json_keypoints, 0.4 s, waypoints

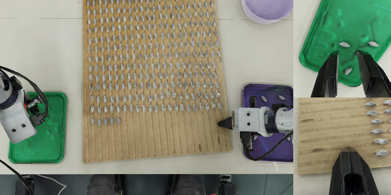R 244 -180 17, 3 73 -69, 100 -1 3, 0. L 248 266 47, -23 -12 -97, -47 88 0, 23. Camera 146 12 721, 22 -1 -98, 2 -100 1
{"right": {"points": [240.6, -266.9, 99.2, 234.3, -179.8, 16.4, 254.2, -180.0, 17.0]}, "left": {"points": [275.4, 280.7, 162.9, 237.6, 285.3, 47.1, 258.1, 247.2, 47.0]}}

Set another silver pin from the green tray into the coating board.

{"right": {"points": [237.0, -267.1, 92.0, 228.4, -181.3, 7.9, 248.4, -181.7, 7.8]}, "left": {"points": [280.5, 269.5, 151.3, 243.8, 282.9, 35.7, 255.4, 240.7, 35.4]}}
